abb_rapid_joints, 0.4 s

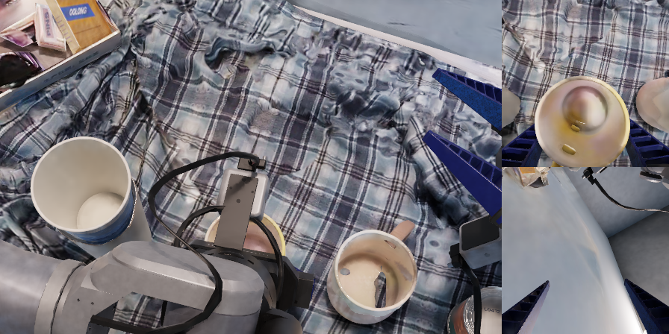R joints -23 -30 4 -70 -141 75 21, 426 -106 303, 28 93 25, -83 10 55, 102. L joints -52 32 -73 -117 21 94 -2, 329 37 67, 49 -2 -87, 0 -100 2, 83. Camera 142 -5 871, 34 7 -94, 19 -98 0
T_ROB_R: MoveAbsJ [-23.4,-30.1,4.2,-69.5,-141.2,74.9,21.0], vmax, fine, tool0;
T_ROB_R: g_MoveTo 101.8;
T_ROB_L: MoveAbsJ [-52.2,31.7,-72.9,-117.3,20.6,93.6,-2.4], vmax, fine, tool0;
T_ROB_L: g_MoveTo 83.1;

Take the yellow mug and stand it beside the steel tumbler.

T_ROB_R: g_MoveTo 103.4;
T_ROB_L: MoveAbsJ [-53.4,30.6,-75.0,-115.4,20.1,93.5,-3.4], vmax, fine, tool0;
T_ROB_L: g_MoveTo 61.5;
